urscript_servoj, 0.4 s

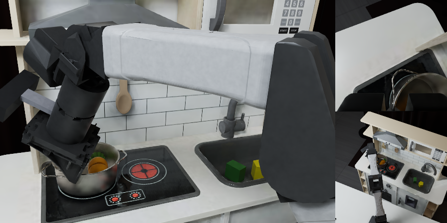R joints 33 121 119 -59 -2 -28, 416 255 114, 39 30 -87, 84 -51 20, 3. Camera -28 300 417, 83 -39 -39, -41 -91 5
servoj([0.5771, 2.1096, 2.0759, -1.0246, -0.0416, -0.4867])
rq_move(243)

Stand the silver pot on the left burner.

servoj([0.5749, 2.1123, 2.0687, -1.0247, -0.0458, -0.4843])
rq_move(255)
